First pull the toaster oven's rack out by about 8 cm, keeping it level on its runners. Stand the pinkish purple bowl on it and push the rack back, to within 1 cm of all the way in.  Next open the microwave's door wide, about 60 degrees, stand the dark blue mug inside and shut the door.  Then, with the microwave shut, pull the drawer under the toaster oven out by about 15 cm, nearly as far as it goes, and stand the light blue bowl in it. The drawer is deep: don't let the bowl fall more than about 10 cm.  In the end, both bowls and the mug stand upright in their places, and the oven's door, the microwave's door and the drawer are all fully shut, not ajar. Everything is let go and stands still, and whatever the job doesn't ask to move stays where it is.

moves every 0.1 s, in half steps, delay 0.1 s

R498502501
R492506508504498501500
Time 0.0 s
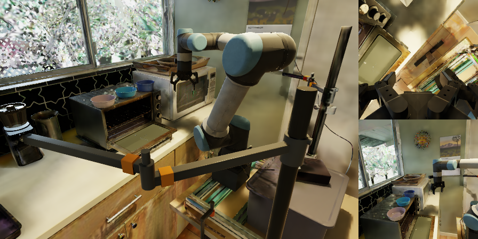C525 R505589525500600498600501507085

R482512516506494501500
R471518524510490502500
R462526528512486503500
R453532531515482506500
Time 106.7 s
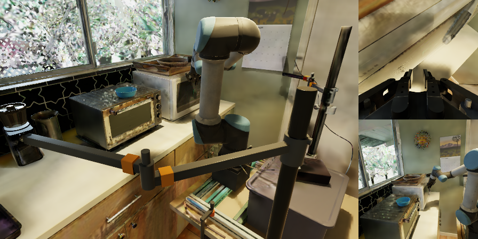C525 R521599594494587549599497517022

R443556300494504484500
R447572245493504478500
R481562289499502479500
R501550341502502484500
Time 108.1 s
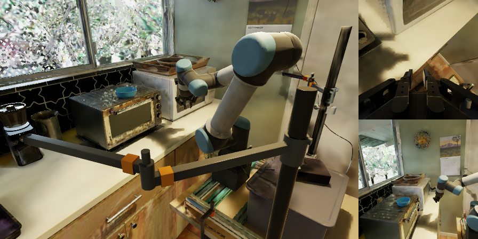C525 R510616538510588545596480517022

R425526463498464485500
R410530447499456481500
R400538431499448479500
R394544414500444477500
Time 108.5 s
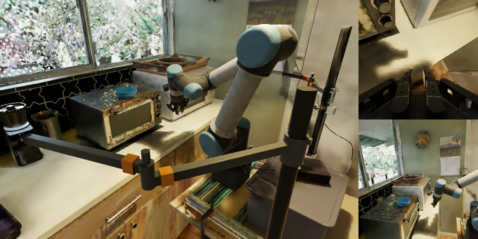C525 R497622530508589546587471540022

R391550398500440475500
R394554381502436474500
R402558366504434474500
R413562352506434475500
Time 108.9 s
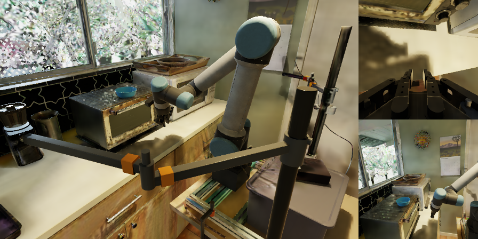C525 R477632510504587548560459569022

R427564346508434475500
R441564343512436476500
R457562345514438479500
R472560351513442481500
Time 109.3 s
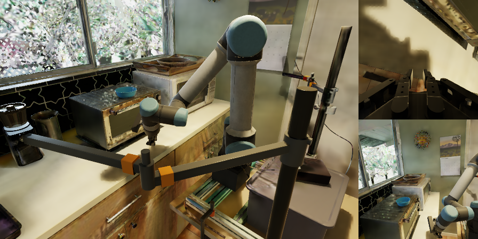C525 R466642485498585553524449583022

R486556360513448483500
R495550379512456486500
R502540402509464490500
R504530427506472493500
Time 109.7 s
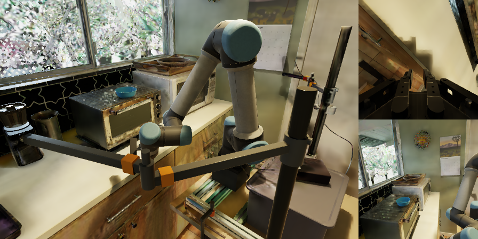C525 R463654457488581557487441580022

R501518455505482495500
R499508479502492499500
R497500495
hold
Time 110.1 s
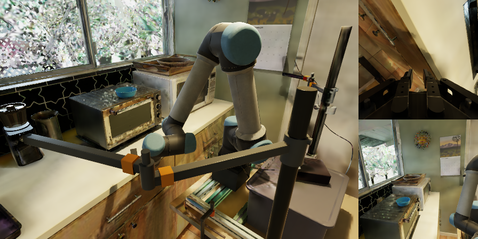C525 R464657450484580558477440577022

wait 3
R489504495502498500500
R466520479506488500500
R436542459513476499500
R415568437517466496500
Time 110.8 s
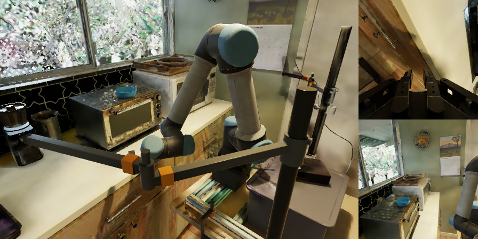C525 R460659447482579559474438574022

R408590421522462495500
R415610411524460494500
R432618411526460496500
R450616419524464496500
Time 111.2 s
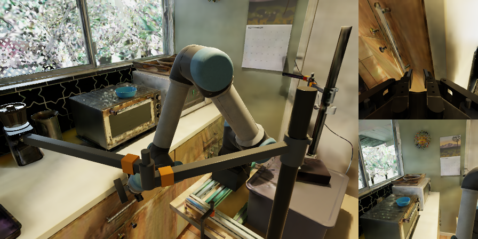C525 R444675433469571563456430557022

R471598435519472497500
R486566459511482499500
R497530481504492499500
R501508496
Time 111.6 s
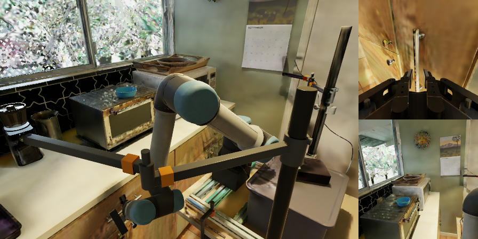C525 R438691423459565565447426541022

R502502499
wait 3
R497506503
R494512509
R493512511
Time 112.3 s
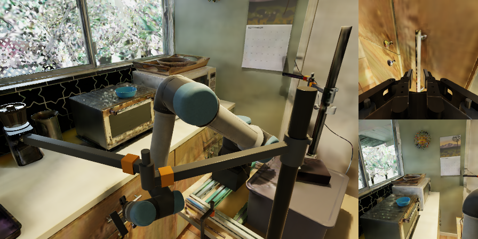C525 R438692423459565565447426541022

R493510511
R493510511
R493512511
R493512511
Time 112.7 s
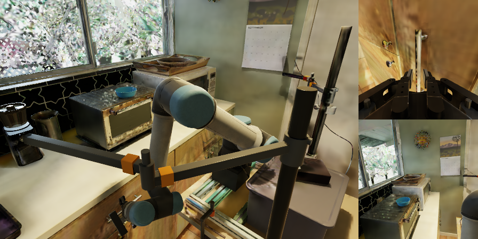C525 R437694424459564565447426541022

R494510509
R496506507
R496506507
R496506507
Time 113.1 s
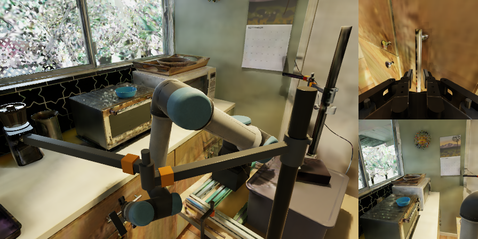C525 R436695425459564565447426541022

R496508507
R496508507
R496508507
R496506507
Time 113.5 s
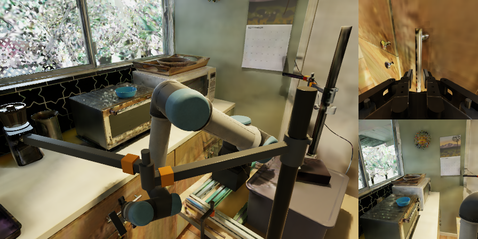C525 R436696426459564565447426541022

R497504505
R497504505
R497506505
R498506508
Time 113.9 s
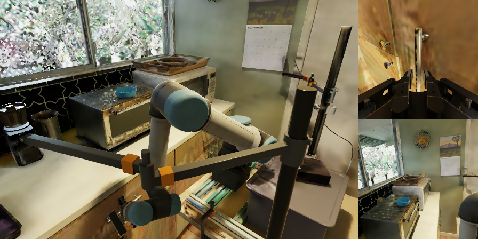C525 R435696427459564565447426541022

R498506508
R499506506
R497506505
R497506505
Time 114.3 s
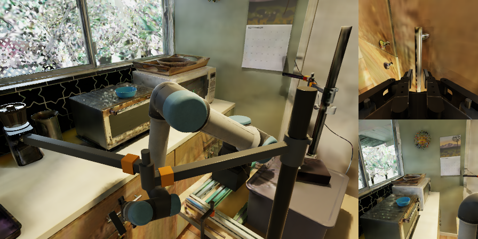C525 R435697428459564565447426541022

R496506507
R499506506
R499504504
hold
